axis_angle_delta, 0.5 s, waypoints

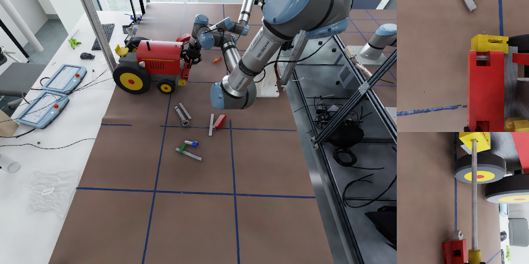R 473 -297 110, 87 13 -48, 48 0 87, 15. L 474 2 144, 25 2 -97, 97 -6 25, 8. Camera 375 1114 1009, 2 -56 -83, -100 -3 0

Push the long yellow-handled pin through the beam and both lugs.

right position: -0.1 0.2 0.0; rotation: 0.91 0.24 0.33 0.3; gripper: 2.9
left position: 0.0 0.0 0.0; gripper: 0.0
